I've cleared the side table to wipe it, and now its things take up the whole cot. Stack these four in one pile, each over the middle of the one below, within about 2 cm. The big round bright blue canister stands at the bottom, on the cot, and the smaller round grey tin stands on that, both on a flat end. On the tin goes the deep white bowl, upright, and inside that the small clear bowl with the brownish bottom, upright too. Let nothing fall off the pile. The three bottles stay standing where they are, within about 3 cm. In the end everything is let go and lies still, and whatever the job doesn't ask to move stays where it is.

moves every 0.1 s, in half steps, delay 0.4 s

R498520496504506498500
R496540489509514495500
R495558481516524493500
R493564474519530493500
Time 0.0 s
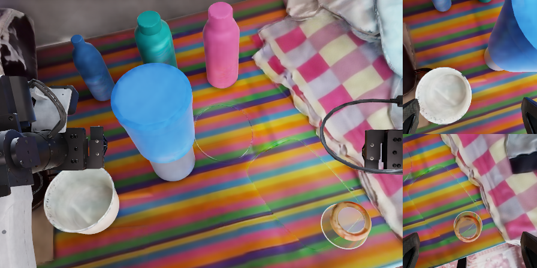C561 R572646314500590544600504491098 L433641322501586551600501497098

R496556476516530493500
R501560477515532494500
R501566480519534493500
R502560478516532493500
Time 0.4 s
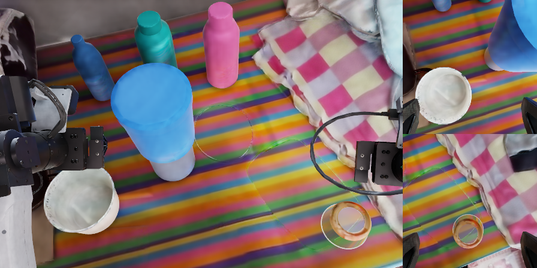C561 R570655313505587549599502486098 L433641322501586551600501497098

R505558478518536494500
R508562481520538491500
R508558481519536493500
R509558479520538491500
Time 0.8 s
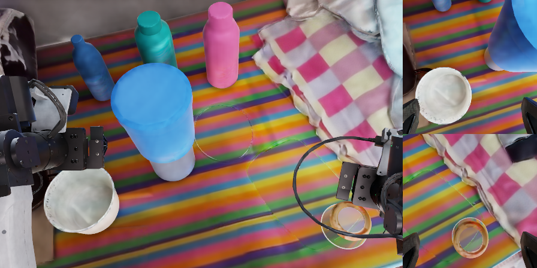C561 R568667309514582555597500475098 L433641322501586551600501497098

R511558481523540491500
R511554481522538492500
R515546482522538492500
R514536486525536492500
